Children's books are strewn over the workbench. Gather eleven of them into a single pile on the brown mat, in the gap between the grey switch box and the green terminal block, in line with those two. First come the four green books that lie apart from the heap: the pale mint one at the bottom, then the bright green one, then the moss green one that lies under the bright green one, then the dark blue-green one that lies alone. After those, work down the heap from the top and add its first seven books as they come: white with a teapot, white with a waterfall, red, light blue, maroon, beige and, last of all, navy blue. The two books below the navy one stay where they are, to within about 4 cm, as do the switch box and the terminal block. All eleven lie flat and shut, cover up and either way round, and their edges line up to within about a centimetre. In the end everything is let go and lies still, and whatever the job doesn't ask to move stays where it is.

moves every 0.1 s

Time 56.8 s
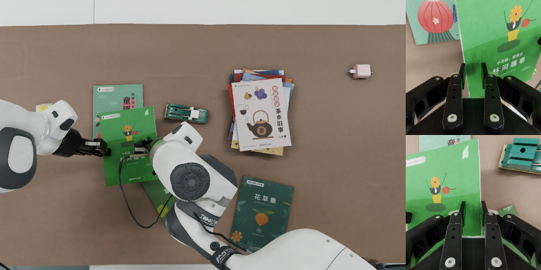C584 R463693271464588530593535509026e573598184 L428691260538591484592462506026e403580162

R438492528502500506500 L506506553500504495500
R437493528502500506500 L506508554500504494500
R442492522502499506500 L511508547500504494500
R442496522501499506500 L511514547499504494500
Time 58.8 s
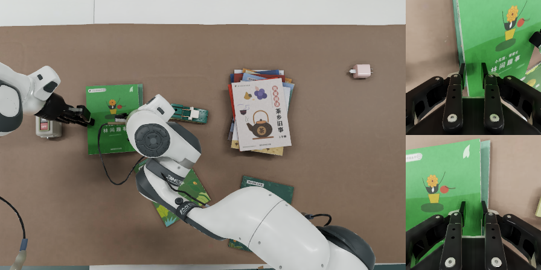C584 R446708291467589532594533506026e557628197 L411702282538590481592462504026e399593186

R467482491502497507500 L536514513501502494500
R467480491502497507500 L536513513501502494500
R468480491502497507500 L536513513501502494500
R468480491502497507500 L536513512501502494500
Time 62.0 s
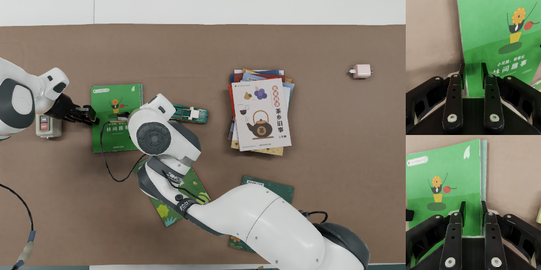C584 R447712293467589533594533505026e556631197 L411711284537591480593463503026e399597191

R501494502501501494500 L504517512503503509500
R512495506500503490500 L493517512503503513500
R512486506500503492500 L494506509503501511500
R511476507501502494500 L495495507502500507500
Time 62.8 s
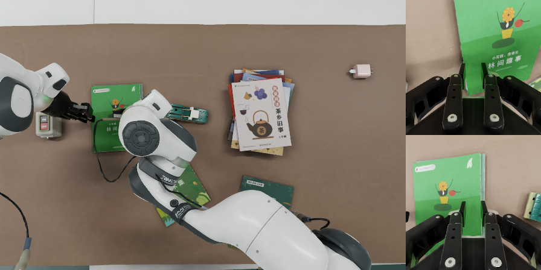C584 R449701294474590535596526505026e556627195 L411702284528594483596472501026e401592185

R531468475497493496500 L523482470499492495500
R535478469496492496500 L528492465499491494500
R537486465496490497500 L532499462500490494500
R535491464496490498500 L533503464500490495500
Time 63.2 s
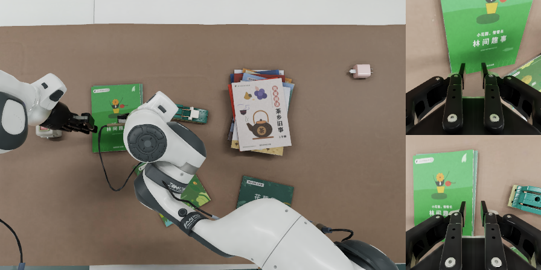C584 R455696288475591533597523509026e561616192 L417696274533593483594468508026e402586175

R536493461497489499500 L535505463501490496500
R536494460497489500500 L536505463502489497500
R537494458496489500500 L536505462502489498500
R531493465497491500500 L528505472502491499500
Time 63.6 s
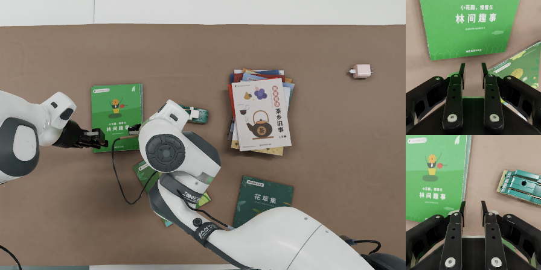C584 R462697281474592529596522517026e567606190 L426696263536592485593466515026e403581166

R532492465497491500500 L528504471502490499500
R531492465497491500500 L529503471502489499500
R533493462497490501500 L533503467502489499500
R529493468498491501500 L528503474502491499500
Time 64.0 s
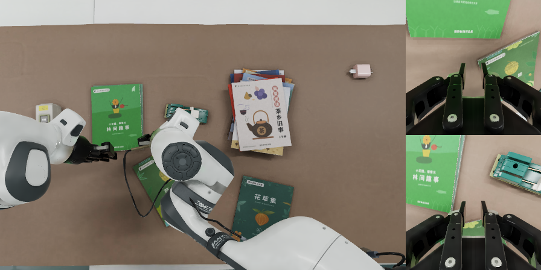C584 R467697275472593525595522522026e572601187 L432696256537592488592466521026e404579158

R531492467498491500500 L528502472502491499500
R532492465498491500500 L529501471502490499500
R533492462498490500500 L532501467502488499500
R529492469499492500500 L527501474502490499500
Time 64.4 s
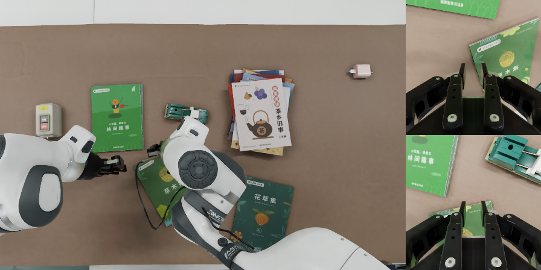C584 R474697267471593521593522530026e577595183 L441696245537592490590467528026e404577148

R531494468499492500500 L528502472502491500500
R531496467499491499500 L528502471502490501500
R532497465499491499500 L531503470502490502500
R533502464500491499500 L534508468501490504500
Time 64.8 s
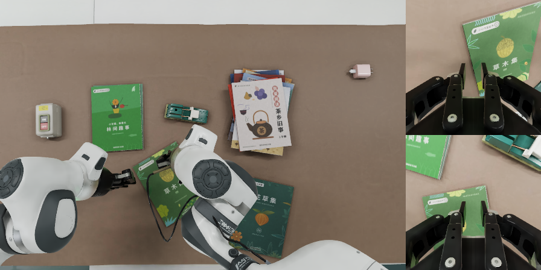C584 R480698260471594518591522536026e581590179 L448696236534594492589470534026e405576139

R534506464500491498500 L534512467500490504500
R530507469500492498500 L528512474500492504500
R527510473500494498500 L523516479500493504500
R523511477501495499500 L519517485500494504500
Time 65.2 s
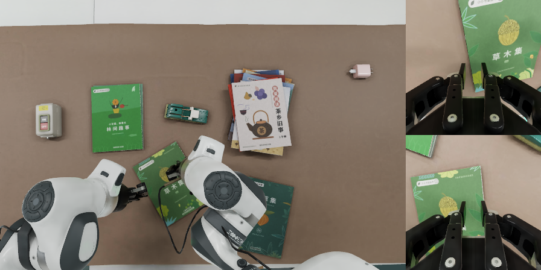C584 R486702253472595516589520541026e583588176 L455700227530595492589476539026e406576135

R521511480501495499500 L516518488500495504500
R518507484501496499500 L513514493501496503500
R516505489501497499500 L510515497501497503500
R513504492501497499500 L508515501500498503500
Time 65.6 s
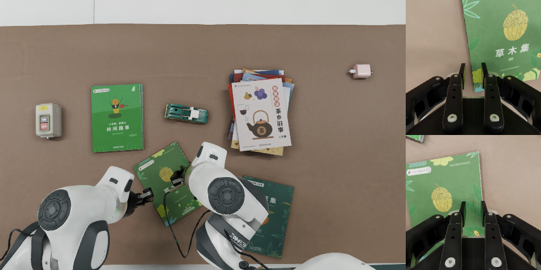C584 R488707249473595514589519542026e584588176 L458703223527596492588479542026e407576134

R512504494502498499500 L507516502500498504500
R512505495502498499500 L508517504500498504500
R511504496502498499500 L509517505500499503500
R510505498502498499500 L509518506
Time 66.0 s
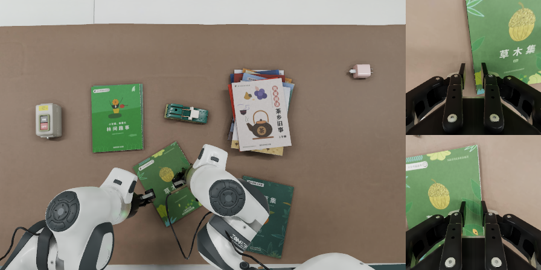C584 R489709248473595514588519543026e584588176 L458705222523597491589482542026e407576135

R509506499502498499500 L508518506500499502500
R508507500502499499500 L508517507
R507506500 L508514507500499502500
R506504500 L508511507
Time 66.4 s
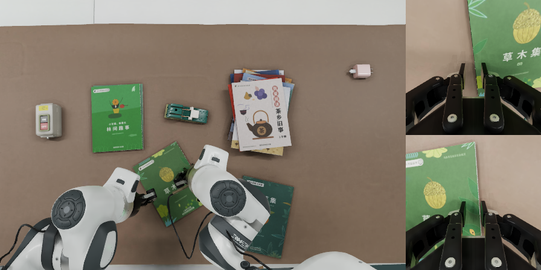C584 R490710248474595515588518544026e584588176 L457708222522597491589484542026e408576138

R504502500 L509509507
R504501499 L509507508
R504501499 L509507508
R504501500 L509507507
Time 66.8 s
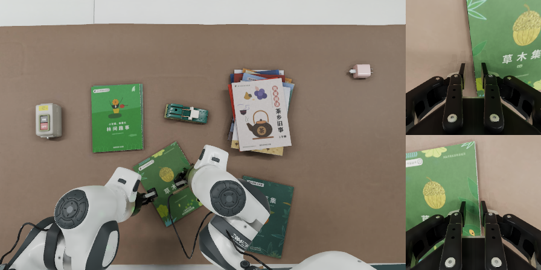C584 R490710248474595515588518544026e583588176 L458709222521597491589484543026e408576138

R504500500 L507505505
R504500499 L505503503
R503499499 L502501502
R502498499
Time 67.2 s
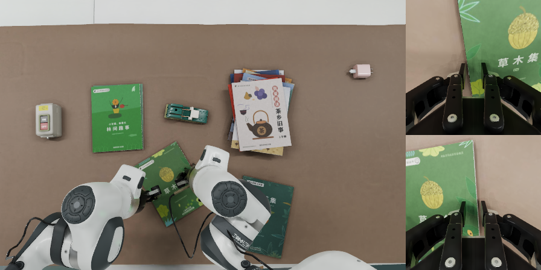C584 R491711248474595515588517544026e583588176 L460711224521597491589485543026e409576142

R502497499 L498498500
R502497499 L498498499
R502497499 L497498499
R502497499 L497498499
R502497499 L498498499
R502498499 L497498499
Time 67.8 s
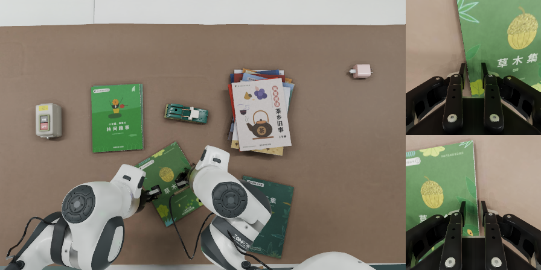C584 R491711248474595516588517544026e583588176 L460711224521597491589485543026e409576142

L498498499
L498498499
L498498498
L498498498
L498498498
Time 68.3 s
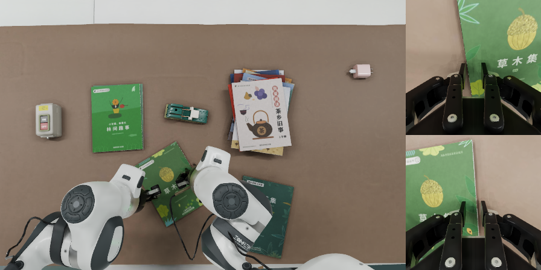C584 R491711247474595516588517544026e584587175 L460710224521597491589484543026e409576142

L498498498
L499499497
L499500497
L499500498
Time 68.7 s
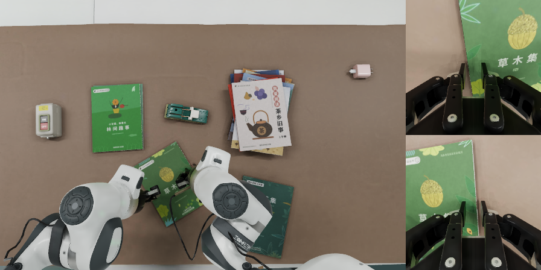C584 R491711247474595516588517544026e584587175 L460710224521597492589484543026e409576141

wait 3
R499502500 L501502499
R499504500 L501504499
R499505500 L501506499
R499507500 L502508499
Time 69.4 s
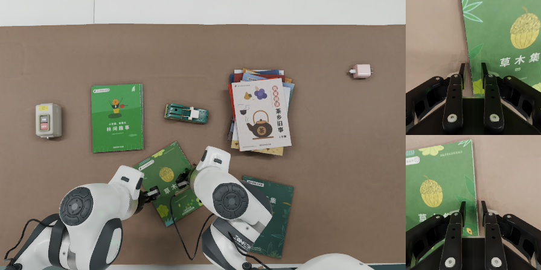C584 R491711247474595516588517544026e584587176 L459711223521597491589485543026e409576141

R499508500 L502509500
R498509500 L503510501
R497510501 L503511503
R496510501 L504512504
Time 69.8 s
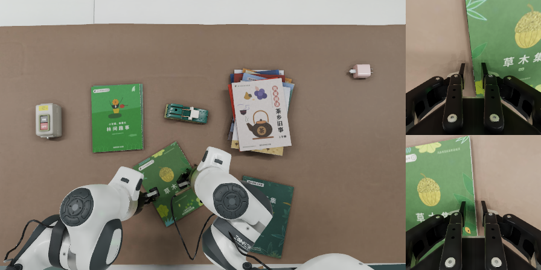C584 R492712247474595516588517544026e584587175 L459711222521597491589485543026e409576141

R495511502 L505513504
R495512502 L505514505
R495513503 L506515505
R494513503 L506516505
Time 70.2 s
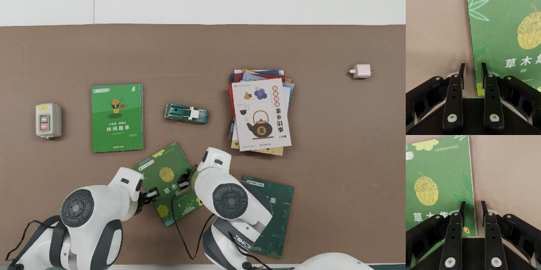C584 R493713247475596515589516544026e583588176 L458713222520598491589485543026e409576142

R492512502 L508514506
R490511501 L510511507
R488510500 L511508508
R487511499 L513507509500501498500
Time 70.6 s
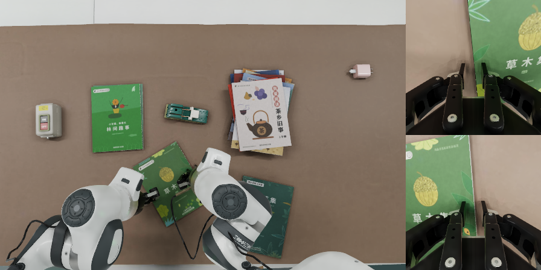C584 R492714246475596516589516544026e583588176 L458713222520598491589485543026e409576142

R486512498 L515507510
R486513498500499502500 L516507511
R485513498 L516508512
R485513497499498503500 L516509512
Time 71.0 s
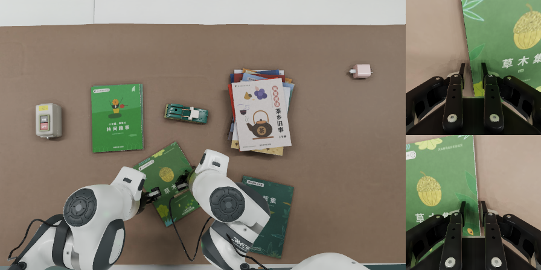C584 R491713246475595516589516544026e582588176 L460713223521597491589485543026e409576143

R486513498499498503500 L515509512500500497500
R487512498499499503500 L514510511
R486513498499499503500 L514510510
R487513497499499502500 L514510509
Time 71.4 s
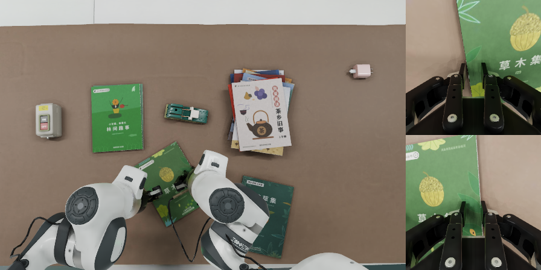C584 R490713246474595517588517544026e582588176 L460713224521597492589485543026e410576144

R486513496498499502500 L516509510500500497500
R484513495498499502500 L517509511500499497500
R484513496498499502500 L517509511499499497500
R485513496498499502500 L516509510499499497500
R485513496498499502500 L516509510499499497500
R485513496498499502500 L516509510499499497500
R485513496498499502500 L516509510499499497500
R485513496498499502500 L516509510499499497500
R485513496498499502500 L516509510499499497500
R485513496498499502500 L516509510499499497500
R482510494498498504500 L518505512500499495500
R479507491497498505500 L520500514501499494500
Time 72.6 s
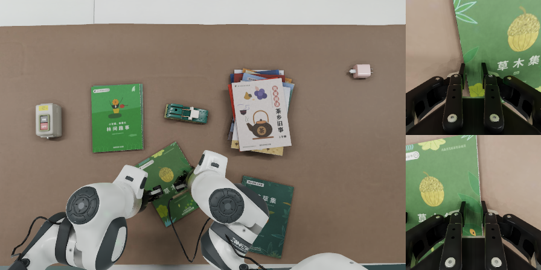C584 R490713245474595517588517544026e582588176 L461713224521597492589484543026e410576144

R476500489496497507500 L521492515503499492500
R473493487495496509500 L523483517505499490500
R469483484494495511500 L523472518507499487500
R466473480494494513500 L522461519509499485500
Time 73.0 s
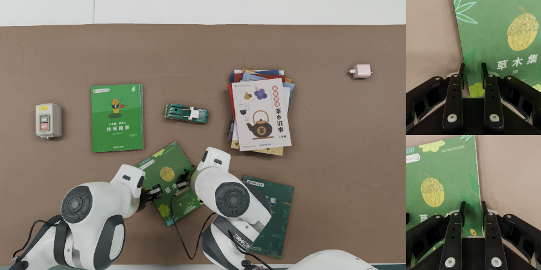C584 R490713246471595514588520544026e584588177 L462712224526596492587480544026e410576144

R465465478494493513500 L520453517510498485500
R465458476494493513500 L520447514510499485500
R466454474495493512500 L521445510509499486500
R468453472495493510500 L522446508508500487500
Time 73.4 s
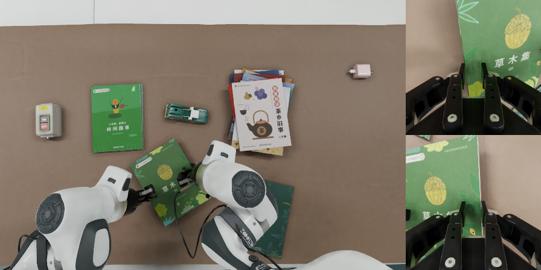C584 R488704247461592509584531545026e588586176 L462702227536593499583468545026e406576135

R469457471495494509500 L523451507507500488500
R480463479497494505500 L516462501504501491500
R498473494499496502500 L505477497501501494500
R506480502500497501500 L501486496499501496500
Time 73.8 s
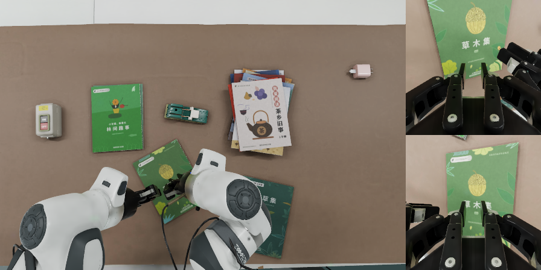C584 R480695240455589505581537546026e589584173 L466691229543590505581460543026e404576128

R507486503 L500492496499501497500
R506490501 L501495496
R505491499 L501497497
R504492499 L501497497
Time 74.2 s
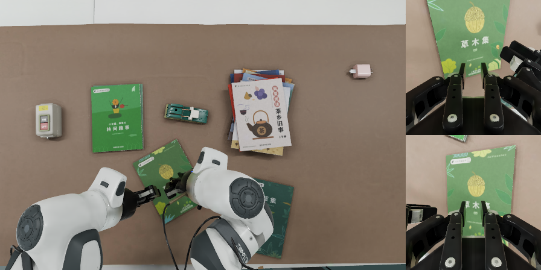C584 R481694241455589505580538546026e589584172 L466690229543590505580459543026e404576127

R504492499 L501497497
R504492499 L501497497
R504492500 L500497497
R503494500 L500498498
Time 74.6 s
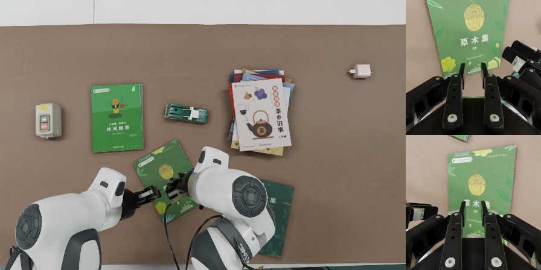C584 R481693241455589504579538547026e590583171 L467689228544590504580459543026e404576126

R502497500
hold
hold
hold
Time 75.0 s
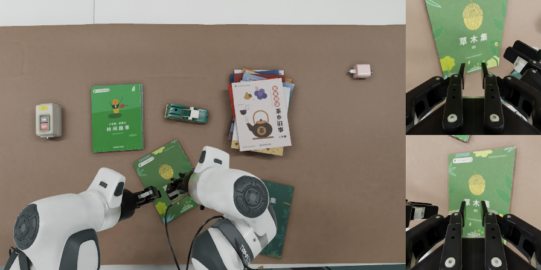C584 R482692240455589504579538548026e590583170 L467689228545589504580458543026e404576126

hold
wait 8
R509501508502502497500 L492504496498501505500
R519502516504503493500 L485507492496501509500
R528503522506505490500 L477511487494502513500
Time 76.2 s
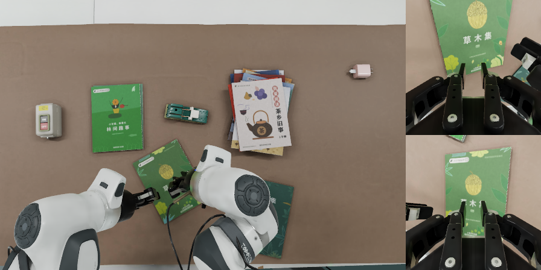C584 R484693243457590505580536548026e590583170 L465691226542591501582461542026e404576126

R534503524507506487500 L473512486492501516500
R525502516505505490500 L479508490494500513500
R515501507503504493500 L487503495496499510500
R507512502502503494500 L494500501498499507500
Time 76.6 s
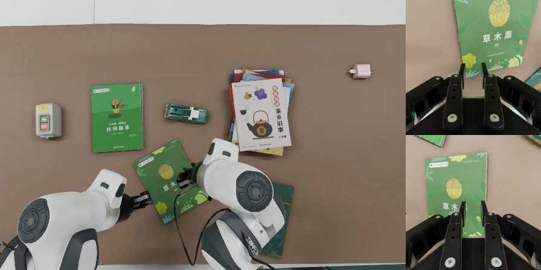C584 R491695248463592510584528547026e591583171 L460693223534594495586471542026e405576126

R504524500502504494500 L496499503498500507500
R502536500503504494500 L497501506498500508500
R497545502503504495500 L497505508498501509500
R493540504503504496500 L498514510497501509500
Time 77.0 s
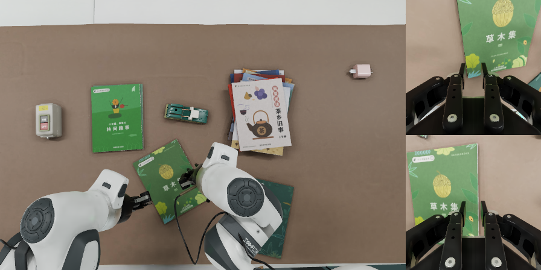C584 R493703247470594513586521545026e589584173 L459694223530595494588475540026e405576126

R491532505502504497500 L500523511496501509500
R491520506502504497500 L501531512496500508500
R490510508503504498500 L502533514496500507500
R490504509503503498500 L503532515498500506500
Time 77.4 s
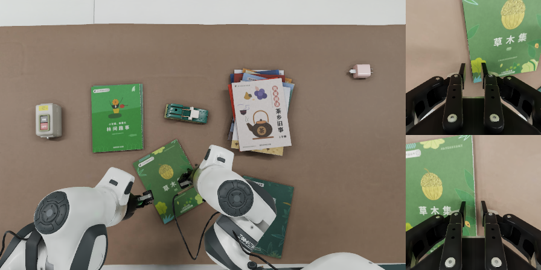C584 R493709247473595514588518543026e586587176 L458700222525596491590480539026e407576131

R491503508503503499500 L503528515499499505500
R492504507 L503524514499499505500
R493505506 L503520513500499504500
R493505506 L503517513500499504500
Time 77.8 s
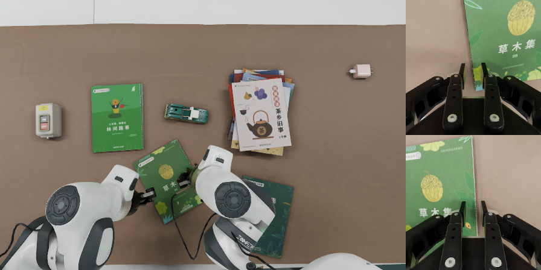C584 R492709248474595515589517543026e586587176 L458705223524596489590482539026e408576137

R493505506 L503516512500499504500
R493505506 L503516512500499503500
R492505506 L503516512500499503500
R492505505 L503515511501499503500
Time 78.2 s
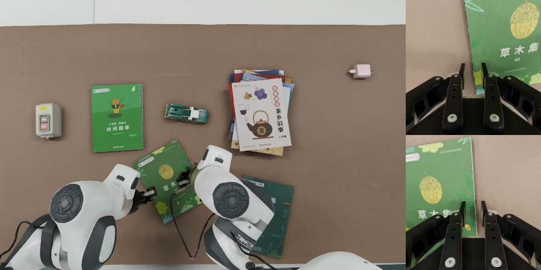C584 R492710248475595516589516542026e585587176 L458707223524597489590482540026e409576139

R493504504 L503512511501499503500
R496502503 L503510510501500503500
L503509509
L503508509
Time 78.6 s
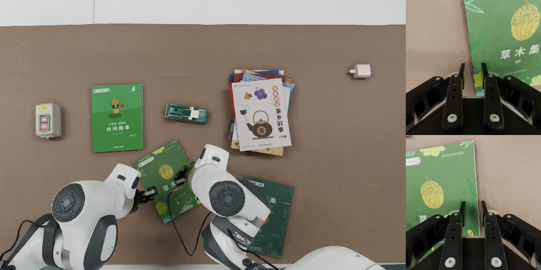C584 R490711249474595517589517542026e584589178 L458708224523597490590483540026e409576140

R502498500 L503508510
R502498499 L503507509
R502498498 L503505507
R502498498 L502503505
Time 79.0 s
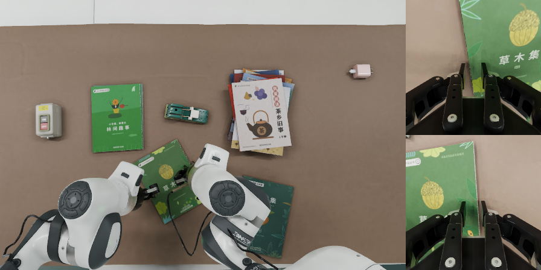C584 R490711249474595517589517542026e584589178 L459710226521597490591484539026e410576143

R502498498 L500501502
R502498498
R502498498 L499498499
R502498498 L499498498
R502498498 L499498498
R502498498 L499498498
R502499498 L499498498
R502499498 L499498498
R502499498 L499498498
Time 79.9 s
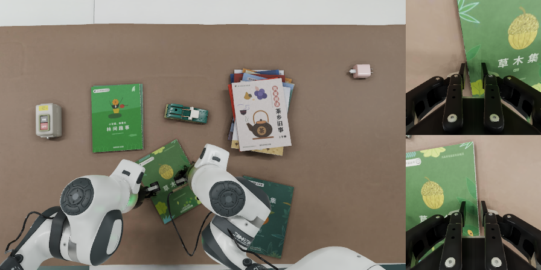C584 R490711249474595517589517542026e584588178 L459711226521597490590485540026e410576145

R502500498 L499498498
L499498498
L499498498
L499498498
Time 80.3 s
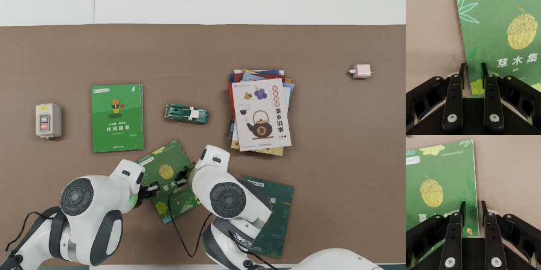C584 R491711249475595517589516542026e584588177 L459710227521597490590484540026e410576144

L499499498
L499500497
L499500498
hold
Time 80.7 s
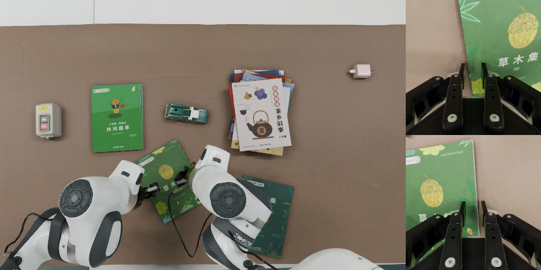C584 R491711249474595517589516542026e584588177 L459710226521597490590484540026e410576144

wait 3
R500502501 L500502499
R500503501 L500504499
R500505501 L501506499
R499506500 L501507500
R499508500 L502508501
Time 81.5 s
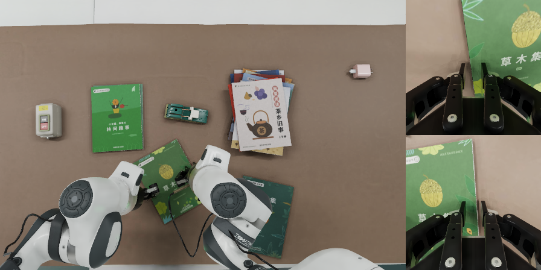C584 R491711249474595517589517542026e584588177 L458711225521597490591485540026e410576144

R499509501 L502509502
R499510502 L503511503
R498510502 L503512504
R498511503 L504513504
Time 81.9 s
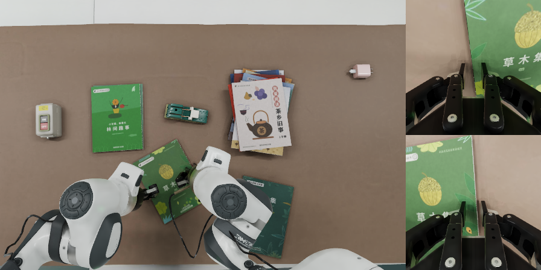C584 R491712248474595517589517542026e584588177 L458712225520597490591485540026e410576144

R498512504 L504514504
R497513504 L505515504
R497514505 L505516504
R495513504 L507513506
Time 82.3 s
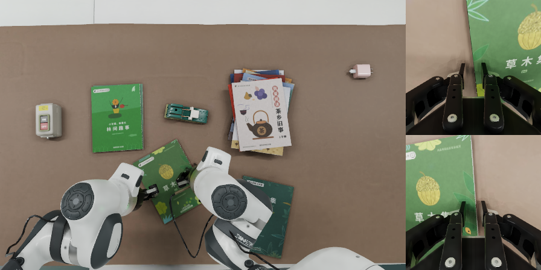C584 R492713248474595517589517542026e584588178 L457713225520598491590485540026e410576144

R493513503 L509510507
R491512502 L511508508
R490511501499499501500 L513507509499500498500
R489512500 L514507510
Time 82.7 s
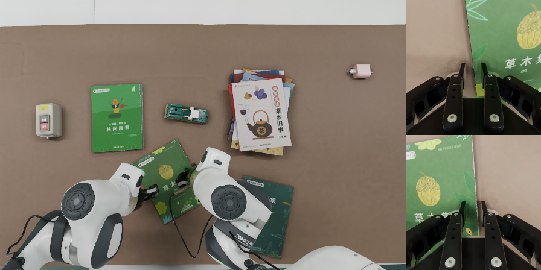C584 R491713248474595518589517542026e584589178 L458713225520598491591485540026e410576144

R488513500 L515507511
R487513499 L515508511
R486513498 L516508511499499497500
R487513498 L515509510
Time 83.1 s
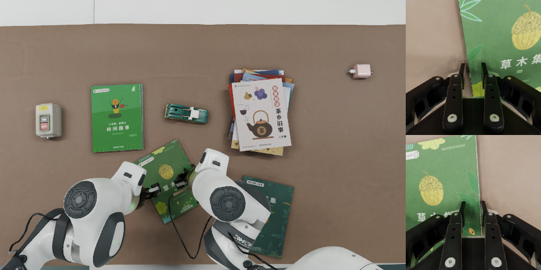C584 R490713247473595518589517542026e584589178 L459713226520597491591485540026e410577145

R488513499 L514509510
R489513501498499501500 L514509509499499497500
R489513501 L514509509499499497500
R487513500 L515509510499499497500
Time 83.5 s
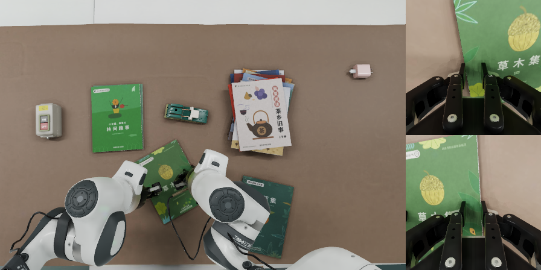C584 R489713247473595518589517542026e584589178 L460713226521597491590485540026e410577146

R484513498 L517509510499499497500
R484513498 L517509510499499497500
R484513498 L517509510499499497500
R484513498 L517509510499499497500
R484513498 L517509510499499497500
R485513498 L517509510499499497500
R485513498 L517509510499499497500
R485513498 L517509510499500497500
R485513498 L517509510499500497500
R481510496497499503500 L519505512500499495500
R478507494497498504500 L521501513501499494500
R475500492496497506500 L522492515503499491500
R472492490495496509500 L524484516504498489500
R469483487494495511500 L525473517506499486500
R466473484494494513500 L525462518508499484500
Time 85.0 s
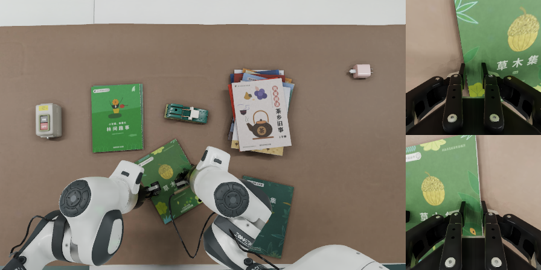C584 R489712247470594515588522542026e585589179 L460712227526596492588480543026e410577144

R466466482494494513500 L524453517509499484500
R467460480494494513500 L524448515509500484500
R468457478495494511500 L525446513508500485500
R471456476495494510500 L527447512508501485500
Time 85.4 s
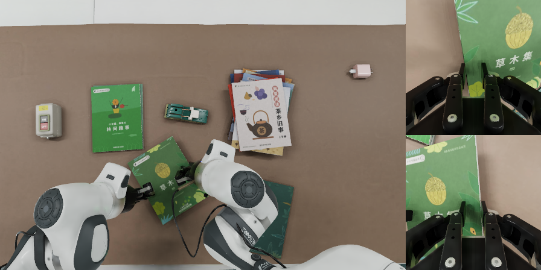C584 R488704249461591511585532542026e590587179 L459703227534594497585470544026e408576136

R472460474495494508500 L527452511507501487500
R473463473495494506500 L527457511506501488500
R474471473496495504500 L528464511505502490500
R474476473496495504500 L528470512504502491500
